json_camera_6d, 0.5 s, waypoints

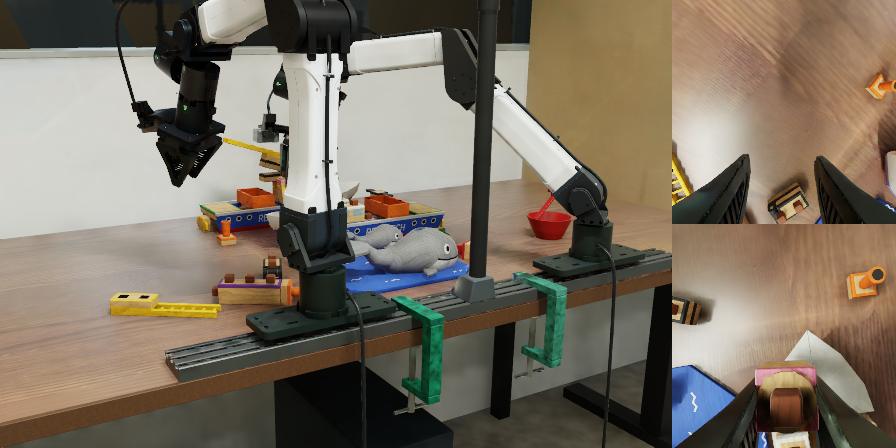R -89 -78 1314, -40 91 6, -35 -21 91, 31. L -250 -82 1162, -23 84 49, 42 -37 83, 42. Camera 379, 0 -97 -24
{"right": {"position": [-0.089, -0.078, 1.314], "rotation": [-0.848, -0.345, -0.402, -0.346, -0.215, 0.913], "gripper": 0.031}, "left": {"position": [-0.250, -0.082, 1.162], "rotation": [-0.877, -0.400, 0.267, 0.420, -0.366, 0.830], "gripper": 0.042}}

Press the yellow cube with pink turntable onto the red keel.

{"right": {"position": [-0.032, -0.111, 1.360], "rotation": [-0.810, -0.357, -0.466, -0.414, -0.217, 0.884], "gripper": 0.020}, "left": {"position": [-0.248, -0.070, 1.229], "rotation": [-0.739, -0.508, 0.443, 0.631, -0.290, 0.720], "gripper": 0.041}}
